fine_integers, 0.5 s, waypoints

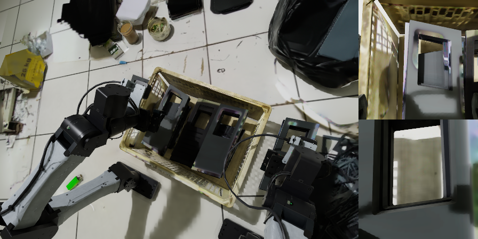R 279 -234 84, 48 0 -88, 1 -100 0, 80. L 260 191 199, 52 0 -85, 1 -100 0, 97. Camera 198 -131 756, 11 36 -93, 39 -87 -29
27893,-23420,8409,-30430,-79,-7784,8006,25976,19101,19947,-30202,-88,-8553,9717

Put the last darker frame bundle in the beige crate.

28723,-22943,17197,-30205,-219,-8735,3917,26058,22803,20377,-30495,-274,-7605,9820
